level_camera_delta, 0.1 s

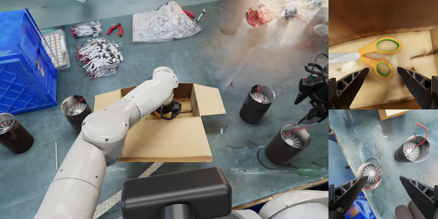R 461 626 433, -17 99 2, 18 1 98, 82. L -8 826 555, 2 98 17, 100 0 -7, 72. Camera 849, 0 82 58, 100 0 0

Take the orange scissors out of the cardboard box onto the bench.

R500500500500500500500 L500505499500500500500
